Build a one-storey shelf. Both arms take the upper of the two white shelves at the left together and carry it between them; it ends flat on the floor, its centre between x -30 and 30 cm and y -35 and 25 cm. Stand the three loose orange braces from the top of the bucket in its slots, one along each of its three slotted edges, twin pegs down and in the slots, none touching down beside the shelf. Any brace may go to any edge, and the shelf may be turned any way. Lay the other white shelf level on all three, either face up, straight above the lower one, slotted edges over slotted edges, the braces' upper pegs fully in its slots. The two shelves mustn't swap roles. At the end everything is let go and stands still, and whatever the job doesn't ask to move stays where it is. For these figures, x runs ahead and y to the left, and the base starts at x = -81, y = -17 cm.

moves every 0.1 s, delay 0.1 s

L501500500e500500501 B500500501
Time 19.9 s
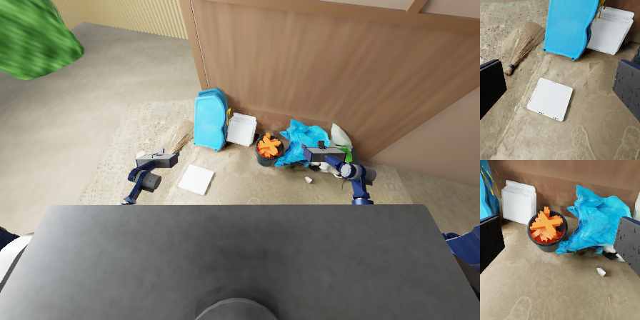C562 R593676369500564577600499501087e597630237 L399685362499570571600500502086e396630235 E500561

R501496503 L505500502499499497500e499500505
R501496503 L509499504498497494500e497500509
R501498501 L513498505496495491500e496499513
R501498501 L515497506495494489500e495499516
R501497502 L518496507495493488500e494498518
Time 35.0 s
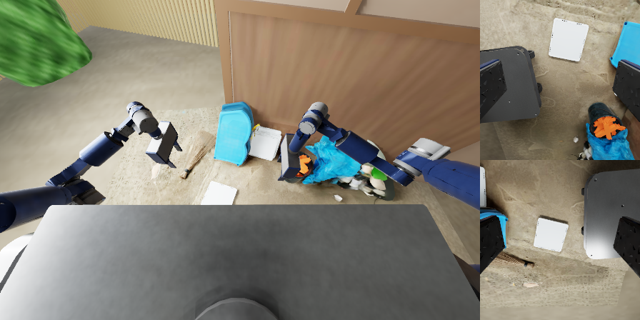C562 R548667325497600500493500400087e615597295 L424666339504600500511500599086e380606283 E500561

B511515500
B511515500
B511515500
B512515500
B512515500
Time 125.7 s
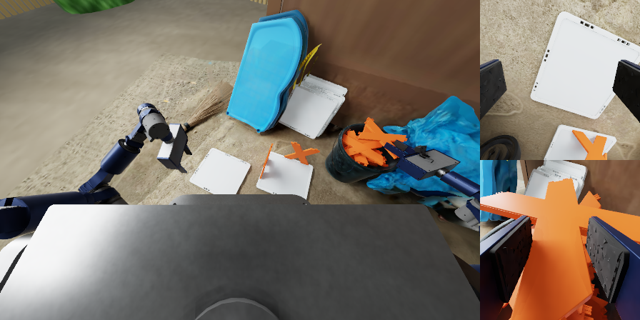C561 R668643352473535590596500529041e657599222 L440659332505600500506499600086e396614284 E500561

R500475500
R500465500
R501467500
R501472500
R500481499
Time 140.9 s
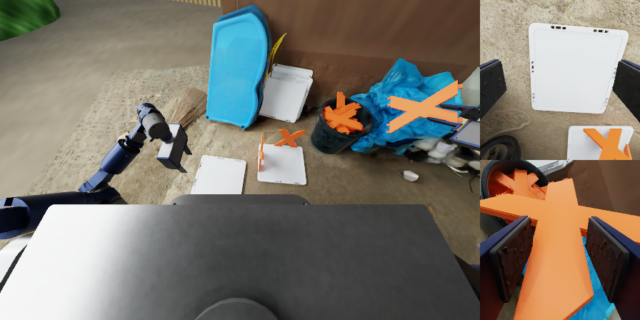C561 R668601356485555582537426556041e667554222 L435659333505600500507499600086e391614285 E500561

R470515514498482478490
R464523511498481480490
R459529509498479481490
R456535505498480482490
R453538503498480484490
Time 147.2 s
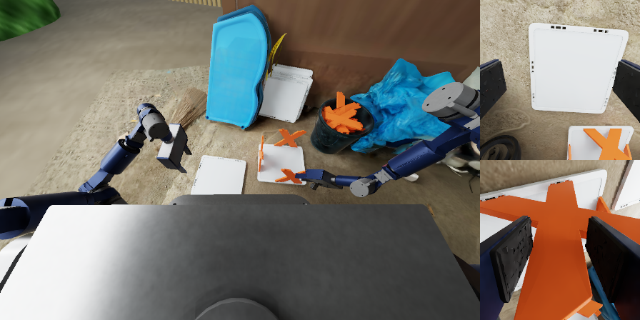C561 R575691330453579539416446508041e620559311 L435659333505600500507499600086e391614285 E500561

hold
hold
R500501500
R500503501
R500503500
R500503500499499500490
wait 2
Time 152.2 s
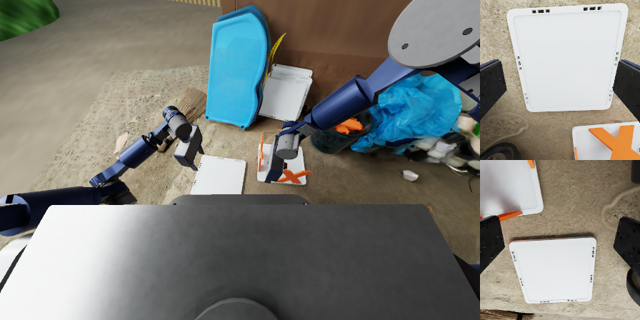C561 R530666324496600501479500402087e556521304 L446669340504600499519500598086e398611290 E500561

R500508500
R499503499
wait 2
B500505502
B500510504
B501514506
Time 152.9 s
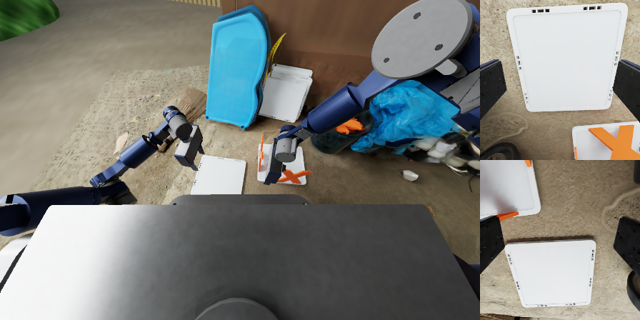C561 R529669324496600500479500402087e554525305 L446669340504600499519500598086e398611290 E500561

B502517507
B502518507
B503518508
B503518507
B503518507
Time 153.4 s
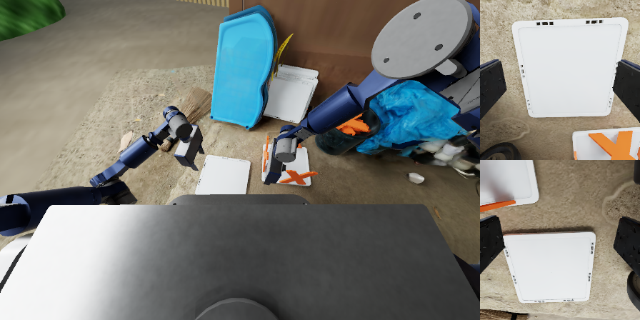C562 R533669323496600500478500402087e559525304 L450669340504600499520500598086e402612290 E500561

B503518507
B503518507
B503518508
B503518508
B504518507
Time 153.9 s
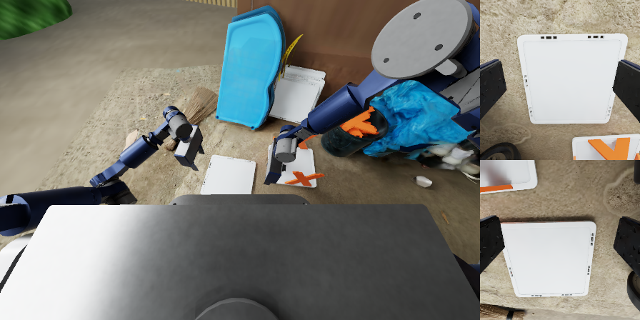C562 R533669318496600500478500402087e558525299 L450669335504600499520500598086e402612285 E500561

B504518507
B504518507
B503513505
B502508503
hold
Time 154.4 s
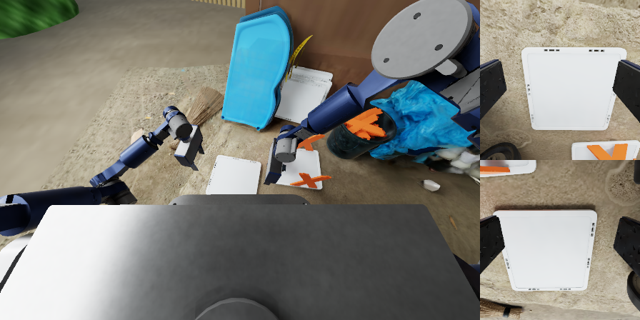C561 R531666321496600500478500402087e556522302 L447666338504600499520500598086e399609288 E500561

hold
hold
hold
R500509501 L500509501
R500518502 L501518502
R499534502 L501534502
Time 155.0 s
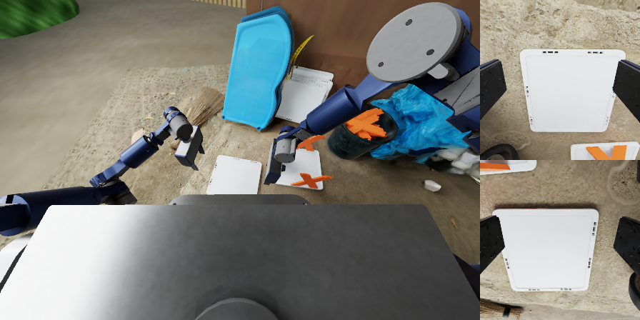C561 R531669321496600501478500402087e555526302 L447668339504600500520499598086e399609287 E500561

R498547502 L501546502
R499551500500499499500 L501550500
R500551500 L501550500500501501500
R499551499 L500550500
R500552498 L501549500
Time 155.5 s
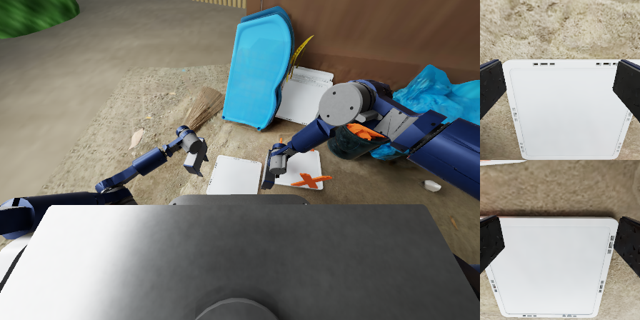C561 R530693323497600501479501402087e553548305 L448693340503600500521499598086e402612284 E500561

R500546498 L501544499
R501540498 L501538500
R501527498 L501526500
R501516498 L501514500
R500508499 L501506500
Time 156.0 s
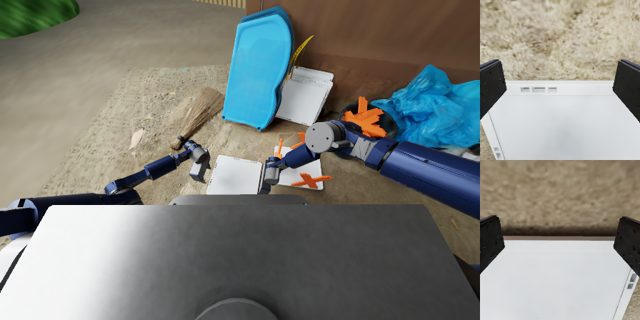C561 R530713322497600501479500402087e556569304 L448713339503600499521500598086e408613283 E500561

hold
hold
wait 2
R501505500 L499507500499499499500
R502510500500501500500 L499512501
R502513500 L500513501
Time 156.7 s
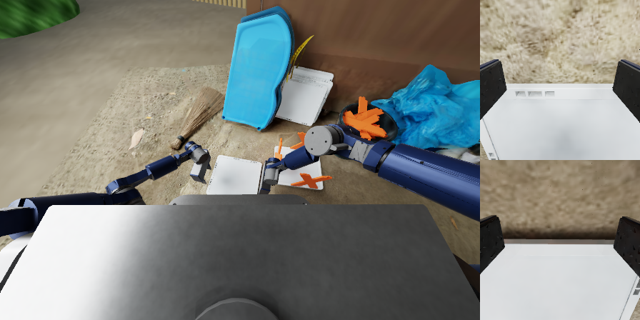C561 R530715322497600501479500402087e556572303 L448715339503600499521500598086e409613283 E500561

R501514500 L501512500
R500511499 L501510500
R500509499 L501509500
R499505500 L501504500
R498502500 L502501500
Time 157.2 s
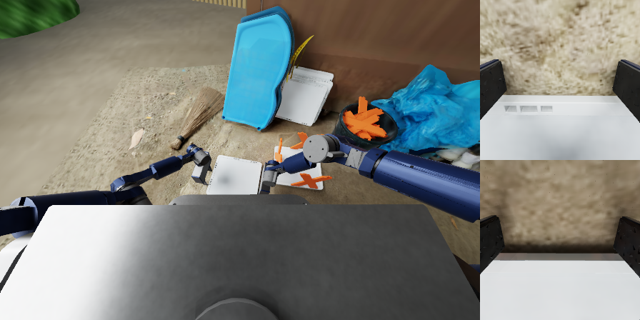C561 R530721322497600501479501402087e558579301 L448721339503600499520501598086e413611285 E500561

R495500501 L505500499
R493500501500499500500 L507500498500501500500
R490500502 L509501498
R489501502 L511501498
R493501501 L508500498
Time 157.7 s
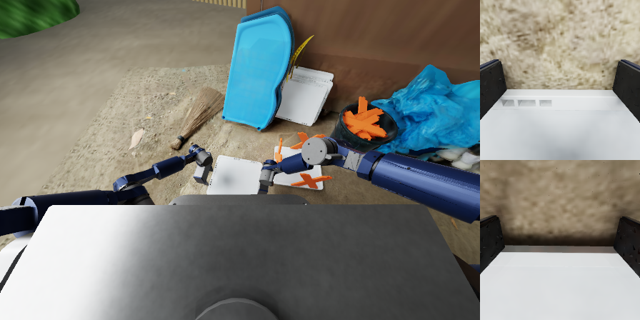C561 R529721324499600501479501402087e557580300 L450721339502600499520501598086e415611285 E500561

R496500500 L505499499
R496493500 L504493500
R496486501 L503486500
R496469502 L503470500
R496455502 L504457499
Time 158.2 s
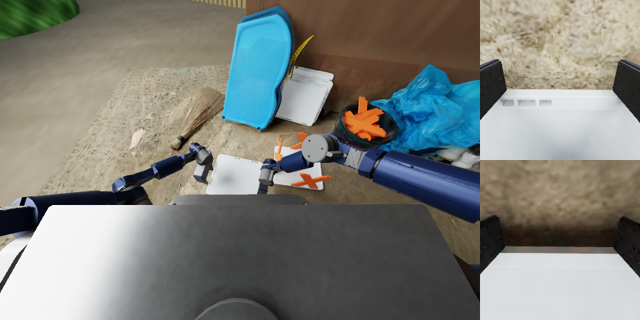C561 R529717322500600500478500402087e556575301 L450716339501600499522501598086e413611285 E500561

R498450504 L504453499
R498450503 L505452500
R500450503 L507452500
R502450503 L509452500
R506451506500499502500 L513453500
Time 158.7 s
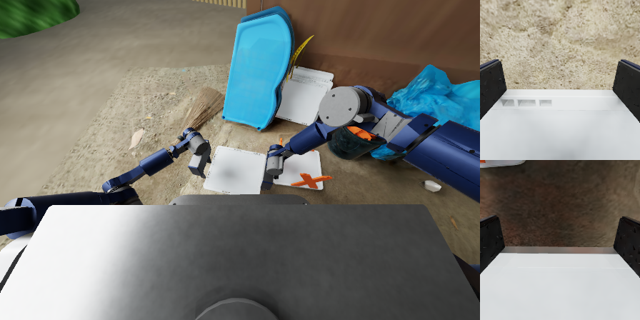C561 R531691322500600500478500402087e556548307 L452690339501600499521501598086e407612285 E500561

R510452507500498502500 L517453500500498499500
R520459511501496501500 L526460497500495499500
R528467515501493501500 L533467494500493499500
R535480517500491501500 L541480494500491499500
R540490518500492501500 L546491494500491499500
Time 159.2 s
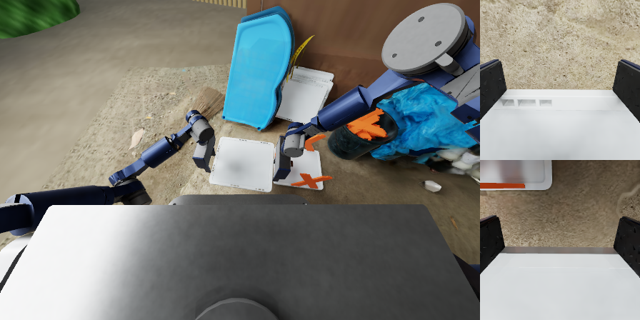C561 R543670328499600500487500401087e569528308 L463670337501600498513501599086e414608289 E500561

R543498516501493501500 L549497495500492498500
R543502515501493501500 L550500497501493498500
R538502512500495501500 L546501499501495499500
R534502510500497501500 L542501500500497499500
R522502507 L530499501e529489496
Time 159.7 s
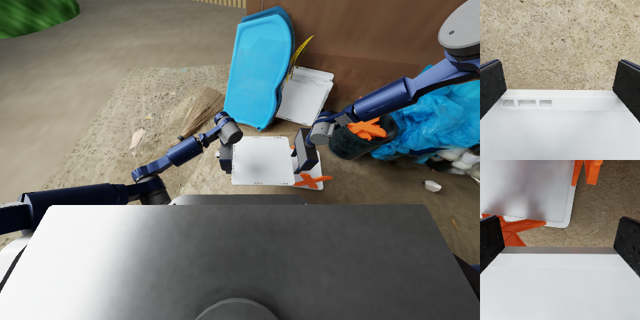C561 R567669336500600500499500400087e589527311 L487670335501600499501501600086e432602289 E500561

R511501503500498501500 L520498501e520494494
R503500502 L511499500
R498500501 L506499501
R496500500 L504500500
R495500500 L503499500
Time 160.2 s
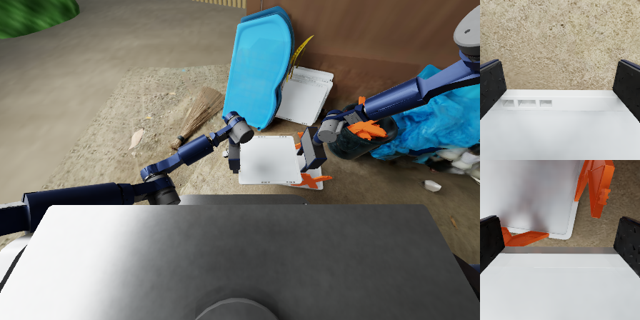C561 R573669337500600500501500400087e595528311 L493670336501600499499501600086e440599288 E500561

R495500501 L503499500
R496500501 L504500500
R496500501 L504500500
R496500500 L504500500
R496500500 L503499500
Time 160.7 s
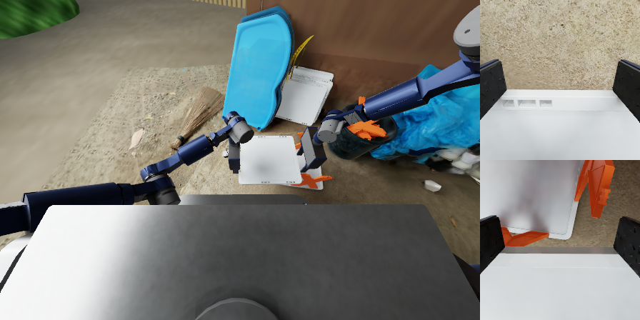C561 R573669337500600500501500400087e595528311 L493670336501600499499501600086e440599288 E500561

R496500501 L503499500
R496500501 L504500500
R496500500 L504500500
R496500500 L503499500
R495500500 L503499500
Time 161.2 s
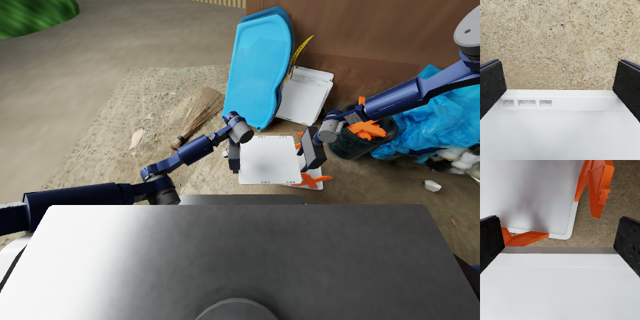C561 R573669337500600500501500400087e595528311 L493670336501600499499501600086e440599288 E500561

R495500500 L504500500
R496500501 L504500500
R496500501 L504499500
R496500500 L503499500
R496500500 L503500500 B503496498
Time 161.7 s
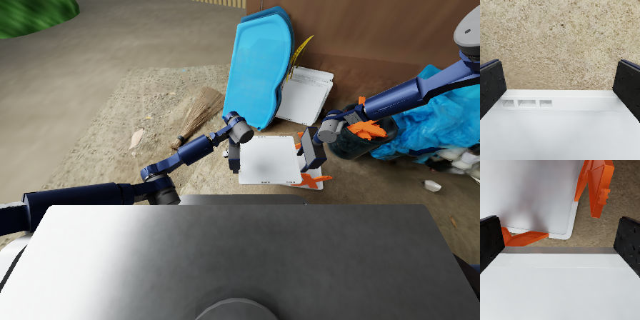C561 R573669337500600500501500400087e596528311 L493670336501600499499501600086e440599288 E500561

R496500500 L504500500 B506492496
R496500501 L504499500 B508488494
R496501501 L504499500 B510485493
R495500500 L504499500 B510484492
R495500500 L503500500 B511484491
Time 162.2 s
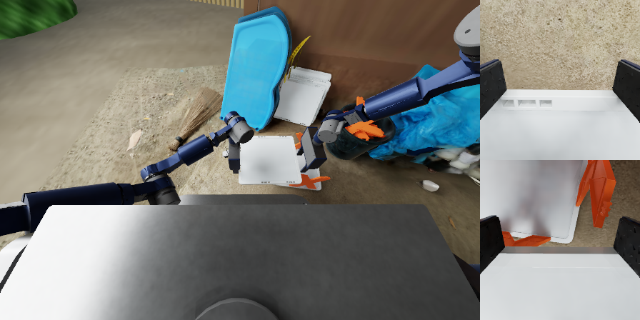C562 R577674337500600500499500400087e599533310 L496674336501600499500501600086e443603289 E500561

R496500500 L503500500 B511484491
R496500501 L504499500 B511484491
R496500501 L504499500 B510484491
R496500501 L503500500 B510485492
R495500500 L503500500 B510485492
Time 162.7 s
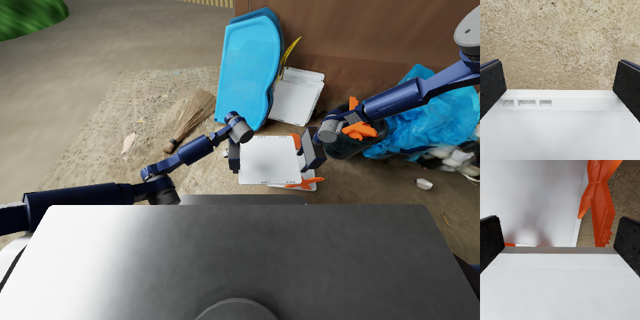C561 R576672333500600500500500400087e599531307 L496673332501600499500501600086e443602285 E500561

R496500500 L504499500 B510485491
R496500500 L504499500 B510484491
R496500500 L504500500 B510484491
R496501500 L504500500 B510484491
R495500501 L503499500 B511484492
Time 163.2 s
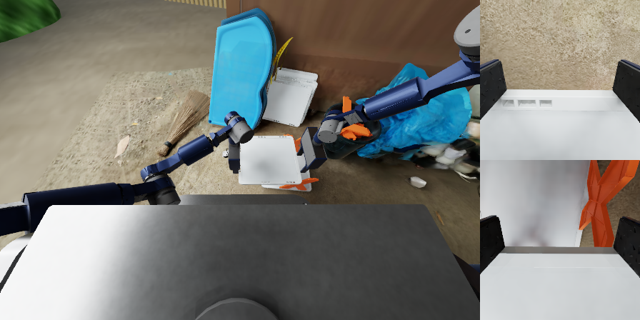C562 R576674339500600500501500400087e598533313 L495674338501600499499501600086e443603290 E500561

R496500501 L503499500 B511484491
R496500500 L504500500 B511484491
R495500500 L504500500 B510484491
R496500501 L504499500 B510485491
R496500501 L503499501 B510485492
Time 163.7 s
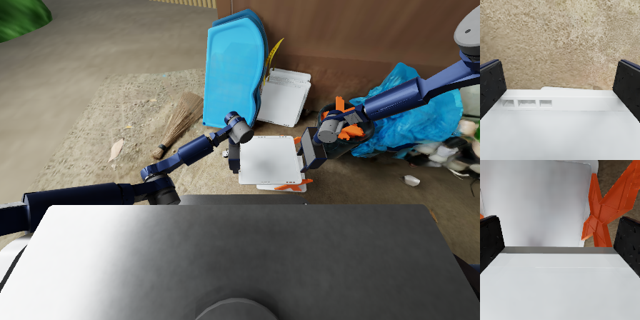C561 R575672338500600500500500400087e598531312 L495673337501600499499501600086e442602290 E500561

R496500501 L503499500 B510485492
R496500500 L504499500 B510484491
R496500500 L504500500 B511484491
R496500500 L503500500 B511484491
R495500501 L504499500 B511484491
